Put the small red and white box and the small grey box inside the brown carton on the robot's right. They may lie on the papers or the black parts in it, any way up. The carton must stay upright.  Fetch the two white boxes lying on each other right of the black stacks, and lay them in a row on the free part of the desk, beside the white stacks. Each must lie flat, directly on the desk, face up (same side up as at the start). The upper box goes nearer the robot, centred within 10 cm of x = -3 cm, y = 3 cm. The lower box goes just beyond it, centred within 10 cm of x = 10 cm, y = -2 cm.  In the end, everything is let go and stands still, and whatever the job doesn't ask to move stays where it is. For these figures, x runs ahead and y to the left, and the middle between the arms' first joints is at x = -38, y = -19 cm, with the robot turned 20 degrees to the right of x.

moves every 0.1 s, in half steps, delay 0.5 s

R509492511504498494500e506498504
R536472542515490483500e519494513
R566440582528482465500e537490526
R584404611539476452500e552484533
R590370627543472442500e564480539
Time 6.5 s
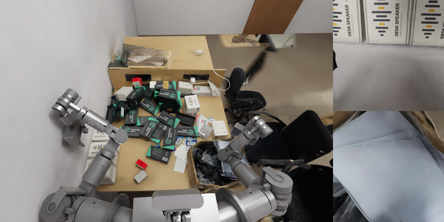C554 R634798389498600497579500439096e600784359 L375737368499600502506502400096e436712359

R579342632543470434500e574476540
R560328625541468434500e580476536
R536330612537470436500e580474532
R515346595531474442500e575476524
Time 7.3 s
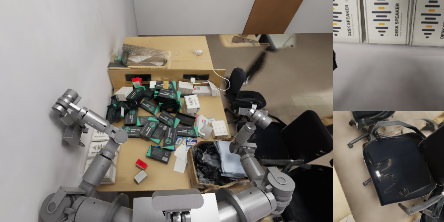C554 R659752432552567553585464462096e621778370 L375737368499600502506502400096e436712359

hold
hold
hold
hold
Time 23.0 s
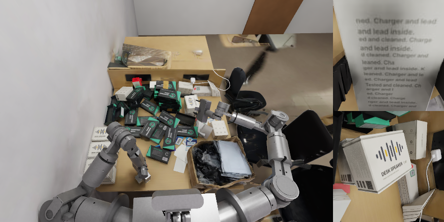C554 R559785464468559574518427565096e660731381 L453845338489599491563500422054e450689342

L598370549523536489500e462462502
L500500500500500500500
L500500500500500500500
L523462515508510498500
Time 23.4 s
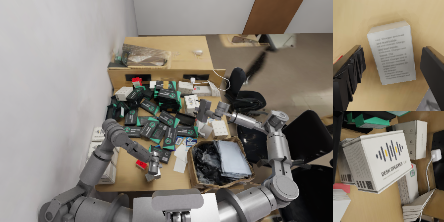C554 R559785464468559574518427565096e660731381 L482823345495600499521500402046e442680343

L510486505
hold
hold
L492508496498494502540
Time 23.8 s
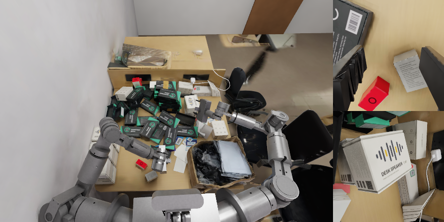C554 R559785464468559574518427565096e660731381 L495807352501600509503509400045e436675345

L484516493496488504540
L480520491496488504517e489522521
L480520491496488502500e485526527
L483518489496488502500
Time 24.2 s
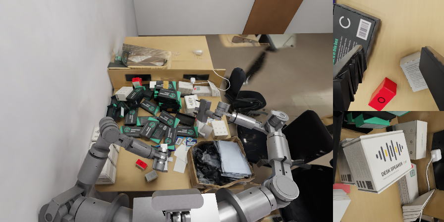C554 R559785464468559574518427565096e660731381 L497804353502599511501511401044e436674344

L488510493498494502500
L488512495498494502500e489522521
L482518493496488504500e485530527
L483520489496488504500
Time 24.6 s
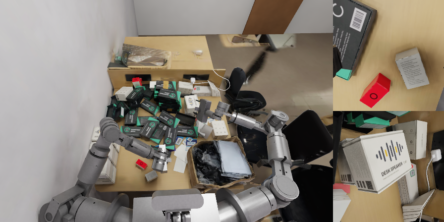C554 R559785464468559574518427565096e660731381 L493807352499600509509509401087e435676346

L482518491496488504500
L482518491496488504500e487524519
L490510493498492502500e485524523
L488512491498492502500
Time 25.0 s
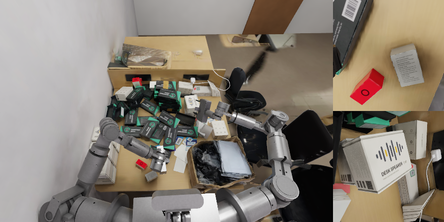C554 R559785464468559574518427565096e660731381 L490811350496600507516507401087e433680350

L482516493496490502500
L482516493496490502500e487522517
L484516493498490504500e487526517
L488514491498492504500
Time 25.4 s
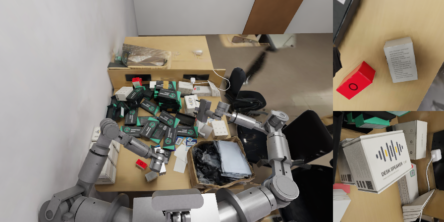C554 R559785464468559574518427565096e660731381 L486814348493600503524505403087e432684353

L490512493498492502500
L490510495498494502500
L490508495498494502500e485520515
L492508496498494500500e481524519
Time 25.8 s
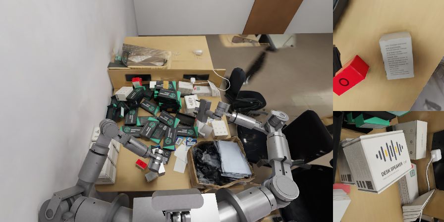C554 R559785464468559574518427565096e660731381 L483817347491600501531503405087e430688356

L492508494498496500500
L492508496498496502500
L494508498498496502500
L494506498498496502500
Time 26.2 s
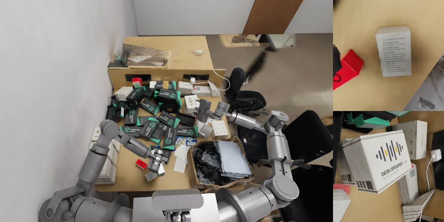C554 R559785464468559574518427565096e660731381 L481820346489599499536503407087e429690357

L494504498498496500500e487518513
L494504498500496500500e485520513
L496506496
L496504498498498502500
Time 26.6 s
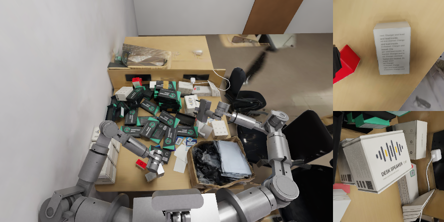C554 R559785464468559574518427565096e660731381 L479822345489599497539501408087e427694360

L496504498498496502500
L498504498
L496502498e489514509
L496502498500498500500e487516511
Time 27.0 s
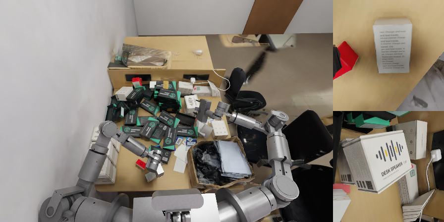C554 R559785464468559574518427565096e660731381 L478823344488599496542501409087e425696361

L498504498
L496504498500498500500
L496504498498496502500
L496502500
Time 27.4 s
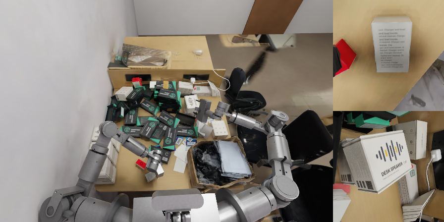C554 R559785464468559574518427565096e660731381 L477823344488599495543501410087e425697362

L498502498
L498504498500498500500e492514508
L498504500e490516507
L498502498
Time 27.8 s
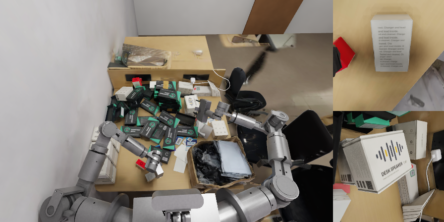C554 R559785464468559574518427565096e660731381 L476824343487599494545500411087e423700363

hold
hold
hold
L490546499e506528504
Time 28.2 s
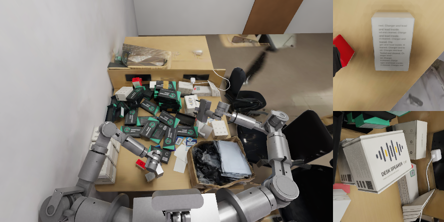C554 R559785464468559574518427565096e660731381 L476825343487599494546500411087e423701364

L469628488e514580509
L459638476e516590507
L477564481e508544502
L494510494
hold
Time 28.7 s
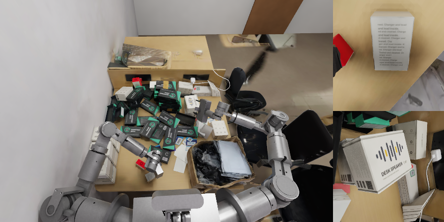C554 R559785464468559574518427565096e660731381 L475827343487599494547500411087e422704364

hold
hold
L500500500500502500460
L500500500500502500460
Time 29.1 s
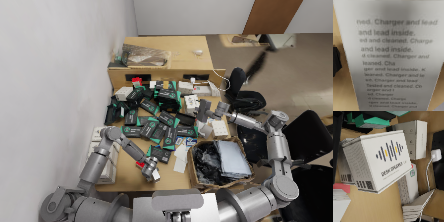C554 R559785464468559574518427565096e660731381 L470847340487599493547500411087e424715366

L500500500500500500484
L500500500500500500492
L500500500500500500492
L500500500500500500492
hold
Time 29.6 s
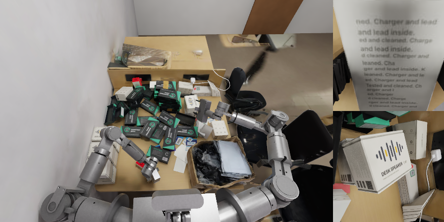C554 R559785464468559574518427565096e660731381 L470846340487599493546500411058e424715366

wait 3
L537480518504504494490e506488496
L625424557511512479490e519460485
L708354581518518463490e529432473
L732308574522522457490e534422466
L700308546518522461490e530430466
L625368519511514475490e519454475
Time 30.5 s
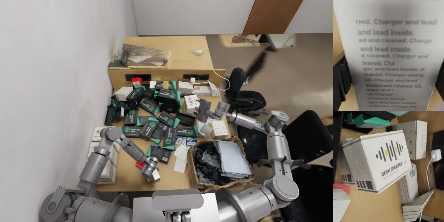C554 R559785464468559574518427565096e660731381 L472846341488599494546500411054e425714365

L546450504505504490490e509484490
L506492500
hold
hold
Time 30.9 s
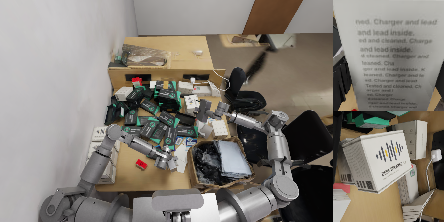C554 R559785464468559574518427565096e660731381 L514812356515599507532502405054e431702360

hold
L526496501500504496490e506516500
L588484503501514480490e516552503
L644470505502522466490e524590503
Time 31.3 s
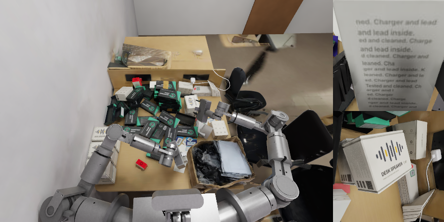C554 R559785464468559574518427565096e660731381 L525801357523597510529503404054e433698358

L659464518502520460490e532614498
L636474535502514462490e528616491
L594492543503506472490e523600485
L549502529503502484490e515564487
L516504507e506524494
hold
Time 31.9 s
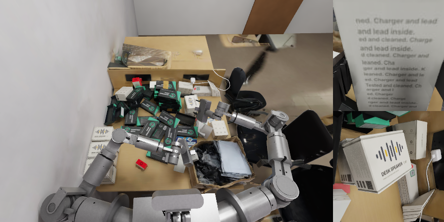C554 R559785464468559574518427565096e660731381 L548795360542590508517501401054e437711358

hold
hold
hold
L508526502e513516491
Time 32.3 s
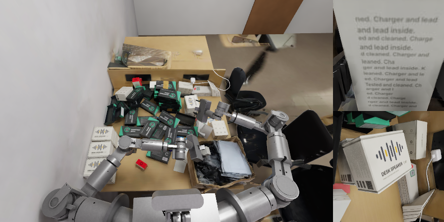C554 R559785464468559574518427565096e660731381 L566793367558581508512501401054e441729356

L526582503498500500490e534552468
L536618500e549574450
L526594493e538558456
L508538494e517522481
L502508498
hold
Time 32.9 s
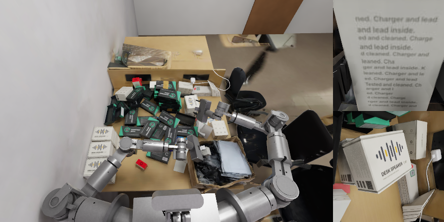C554 R559785464468559574518427565096e660731381 L568798368558581507512500401054e442732354

hold
hold
hold
L500500500502500500524
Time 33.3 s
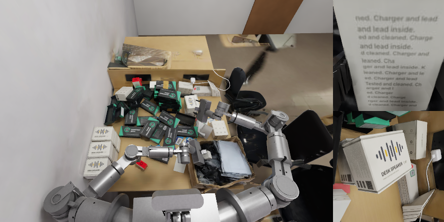C554 R559785464468559574518427565096e660731381 L572813367558581507512500401054e448741348

L500500500502500500524
L500500500500500500506
hold
hold
hold
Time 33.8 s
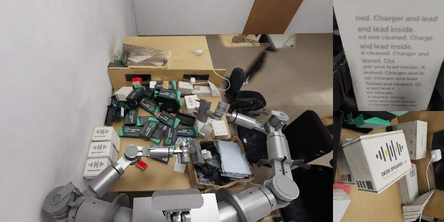C554 R559785464468559574518427565096e660731381 L572813367558581507512500401063e449741347

hold
hold
hold
hold
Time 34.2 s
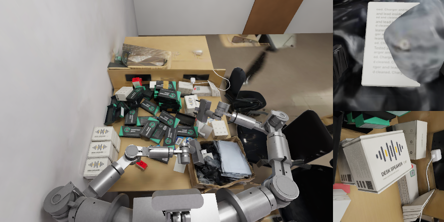C554 R559785464468559574518427565096e660731381 L572813367558581507512500401077e448741348

L492476502e491484512
L476422501498500502500e470452534
L464382502e458428546
L472402503502500498500e462440536
L488458503e481476515
L498492502
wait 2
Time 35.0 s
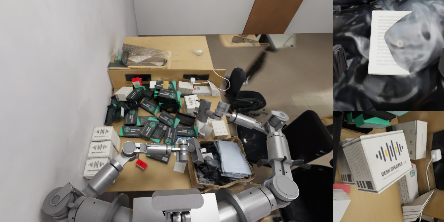C554 R559785464468559574518427565096e660731381 L568802367557582506512499401077e445736352

hold
L492500498504504502500e496490504
L472498493512516507500e485460513
L442502491517530513500e471426521
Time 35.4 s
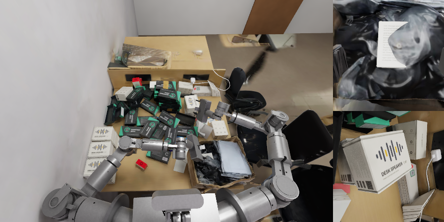C554 R559785464468559574518427565096e660731381 L566793367558581507512500401077e440728356

L406514499521536521500e459400522
L373524511523534527500e451386517
L351526522519530529500e447386509
L346524528513522529500e448396501
L368516527507512522500e458416496
L419506518503506512500e472448497
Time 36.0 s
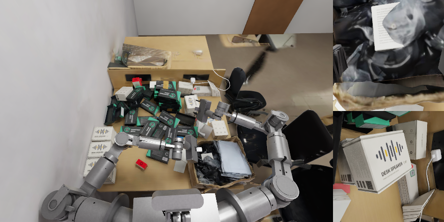C554 R559785464468559574518427565096e660731381 L556794365553585505495510401077e436717359

L470500508e490482497
L496500502
hold
hold
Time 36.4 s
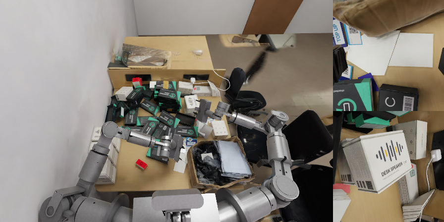C554 R559785464468559574518427565096e660731381 L525800368535594506471517406077e426695361

hold
L484510499500504502500e498496500
L444534495500512508500e490484499
L392560490499520516500e480472499
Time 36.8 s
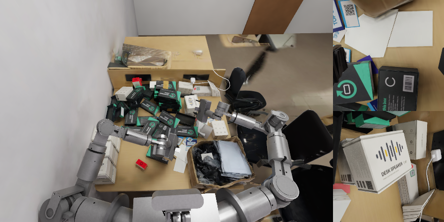C554 R559785464468559574518427565096e660731381 L518801370531595507469517406077e423689360

L347574486499522518500e472462497
L319570481495520518500e466456496
L311558474491516518500e464458494
L327540469491510514500e468462494
L363522471491506510500e472470495
L421510482496502506500e484484497
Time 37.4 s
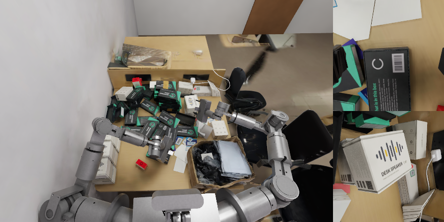C554 R559785464468559574518427565096e660731381 L500811368524597503457513411077e420685360

L472502497e480500507
L494500502e449516527
Le432522539
Le428524542
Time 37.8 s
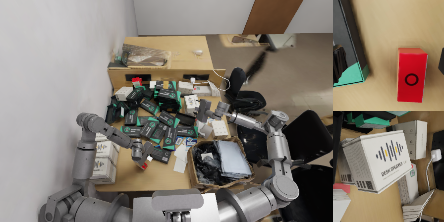C554 R559785464468559574518427565096e660731381 L462822361513599494446502416077e414677358

Le428524542
L498528506e505524514
L489592513e522578535
L475636511e534616544
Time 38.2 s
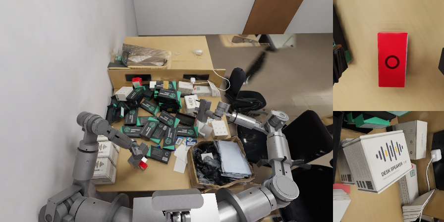C554 R559785464468559574518427565096e660731381 L455823359511599493446500416077e421673354

L474612501e526596531
L488548495e511542513
L498508498
hold
hold
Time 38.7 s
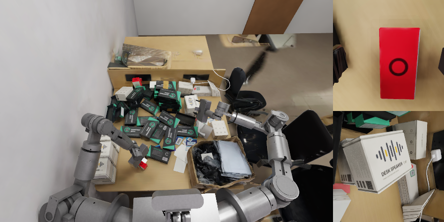C554 R559785464468559574518427565096e660731381 L453837362512599494446501416077e423682358

hold
L500500500500500500460
L500500500500500500460
L500500500500500500482
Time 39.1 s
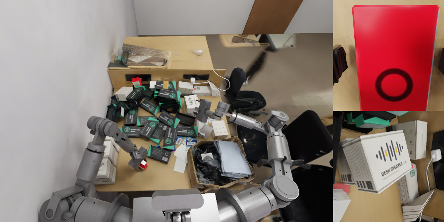C554 R559785464468559574518427565096e660731381 L451847362511599493446501416077e426692361

L500500500500500500491
L500500500500500500492
L500500500500500500492
hold
hold
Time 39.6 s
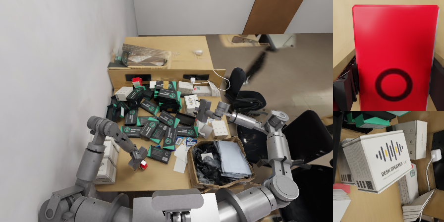C554 R559785464468559574518427565096e660731381 L451847362511599493446501416042e426692361

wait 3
L510496497498502500490e498498500
L537482488498506500490e500492496
L569464480498510498490e507482488
L591448475500514498490e511476485
L609434476506518500490e511472481
L617422480512518499490e513470479
L619410486516514497490e511468477
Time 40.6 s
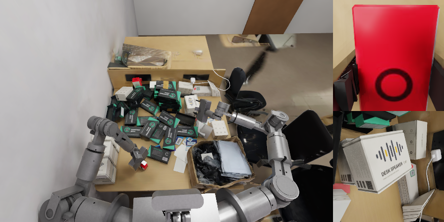C554 R559785464468559574518427565096e660731381 L453845361511599492445500417041e426692361

L615404490520510495490e511470477
L610404494524508491490e509474478
L594410497523506489490e507478482
L572428496516502491490e505482486
